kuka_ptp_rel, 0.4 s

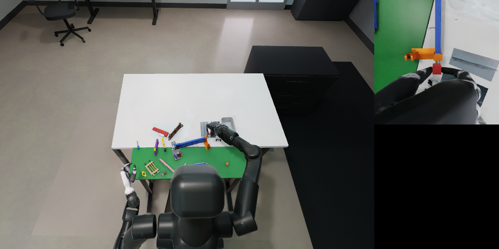R joints -85 -35 94 29 16 20 20, 591 -149 111, -5 16 -99, 97 25 -1, 13, tips 3 95 165, 2 129 184, -10 96 122, -27 101 119, -48 106 117. L joints 13 30 -2 -19 -10 -11 36, 360 341 168, 82 -53 21, 42 82 39, 13, tips -4 106 162, -3 142 170, 7 110 114, 24 113 115, 42 111 114. Camera -88 40 1249, 56 -3 -83, -4 -100 1

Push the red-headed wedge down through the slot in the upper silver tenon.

R: PTP_REL {A1 0.10, A2 0.39, A3 1.02, A4 2.02, A5 -0.35, A6 -3.19, A7 0.53}
R: GRIP(0.0)
L: PTP_REL {A1 -0.02, A2 -0.31, A3 0.31, A4 0.20, A5 -0.10, A6 -0.16, A7 -0.08}
L: GRIP(20.0)
